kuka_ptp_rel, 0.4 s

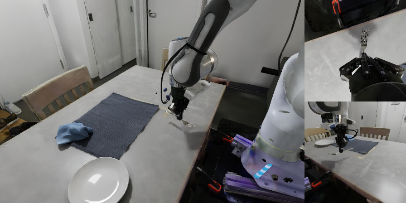R joints 1 3 -13 -159 3 156 1, 346 -73 70, -10 2 -99, 29 96 -1, 7. Camera 161 515 569, 40 -72 -56, -87 -49 0

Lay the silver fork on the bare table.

PTP_REL {A1 -1.66, A2 4.93, A3 0.70, A4 0.79, A5 6.23, A6 3.78, A7 -1.74}
GRIP(0.0)
